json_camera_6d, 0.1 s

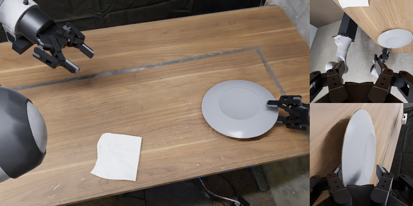R 390 28 827, -71 -6 71, -48 -69 -54, 64. L -187 -109 635, 78 60 18, 37 -67 64, 60. Camera 797, 0 -52 -85
{"right": {"position": [0.390, 0.028, 0.827], "rotation": [-0.521, 0.717, -0.463, -0.480, -0.695, -0.535], "gripper": 0.064}, "left": {"position": [-0.187, -0.109, 0.635], "rotation": [-0.507, 0.432, 0.746, 0.369, -0.673, 0.640], "gripper": 0.060}}

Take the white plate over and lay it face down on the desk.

{"right": {"position": [0.395, 0.040, 0.853], "rotation": [-0.497, 0.742, -0.450, -0.500, -0.669, -0.550], "gripper": 0.064}, "left": {"position": [-0.187, -0.109, 0.635], "rotation": [-0.505, 0.433, 0.747, 0.369, -0.674, 0.640], "gripper": 0.060}}
